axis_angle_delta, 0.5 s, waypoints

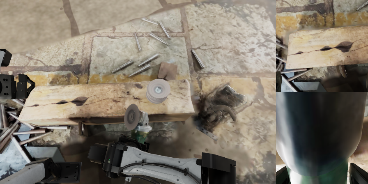R 116 -34 239, 34 -25 -91, 31 94 -14, 68. L 273 349 454, 47 0 -88, -2 -100 -2, 98. Camera 66 -28 934, 36 -1 -93, 1 -100 2

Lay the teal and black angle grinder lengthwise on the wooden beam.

right position: 8.4 4.3 7.6; rotation: 0.64 -0.39 -0.66 32.3; gripper: 2.7
left position: 0.0 0.0 -0.1; rotation: -0.30 -0.37 0.88 0.1
